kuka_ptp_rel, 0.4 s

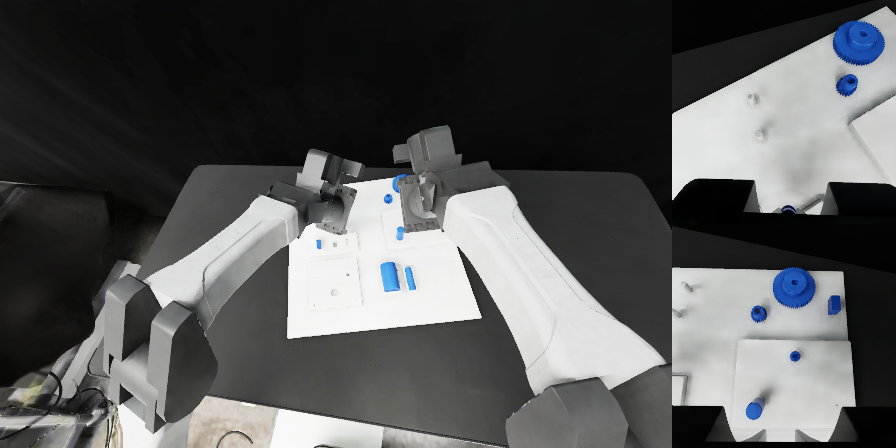R joints 16 130 118 -46 2 4, 514 -102 89, 53 11 -84, 21 -98 0, 24. L joints -19 135 114 -33 0 0, 535 66 39, 56 -20 -81, -33 -94 0, 11. Camera 188 -39 598, 53 17 -83, 13 -98 -12

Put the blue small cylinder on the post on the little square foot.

R: PTP_REL {A1 -1.11, A2 3.21, A3 -0.60, A4 9.11, A5 -0.75, A6 -1.27}
R: GRIP(24.7)
L: PTP_REL {A1 2.11, A2 -9.01, A3 -17.14, A4 12.93, A5 0.10, A6 -0.09}
L: GRIP(0.0)
